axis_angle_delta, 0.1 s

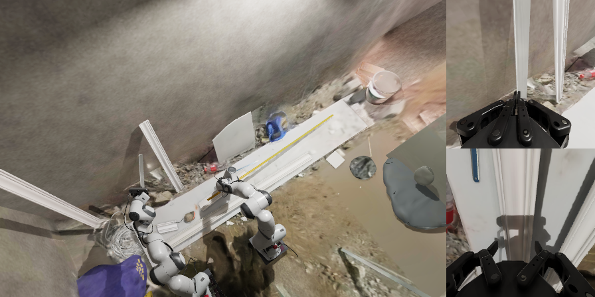R 544 -269 45, -3 28 -96, -100 -9 1, 88. L 812 290 381, 69 -24 -68, -51 -84 -21, 4. Camera 0 -1 2371, 34 -19 -92, -55 -84 -3

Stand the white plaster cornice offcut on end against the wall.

right position: 0.0 0.1 0.0; gripper: 8.8
left position: 3.7 4.2 0.7; rotation: -0.48 -0.32 0.82 13.5; gripper: 0.0
